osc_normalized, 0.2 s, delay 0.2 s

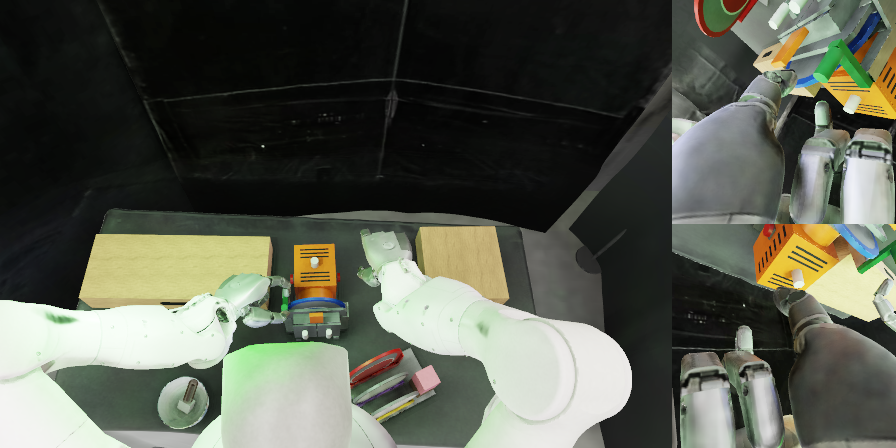R 477 -112 278, 26 14 -95, -96 16 -24, 38, tips -50 -71 199, -48 -118 199, -26 -78 97, -6 -80 91, 13 -86 80. L 389 59 221, 4 -57 -82, 100 8 -1, 32, tips -47 76 195, -45 116 195, -25 78 97, -4 81 92, 15 85 82. Camera 48 -43 1220, 48 0 -88, 4 -100 2

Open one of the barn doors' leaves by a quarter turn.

[-0.122, 0.073, -0.109, -0.051, -0.026, 0.372, 0.15, 0.000, 0.000, 0.000, 0.000, 0.000, 0.000, 0.000, 0.000, 0.000, 0.000, 0.000, 0.000, 0.000, 0.000, 0.000, 0.000, 0.000, 0.000, 0.000, 0.000, 0.000, 0.28, 0.000, 0.000, 0.000, 0.000, 0.000, 0.000, 0.000, 0.000, 0.000, 0.000, 0.000, 0.000, 0.000, 0.000, 0.000]
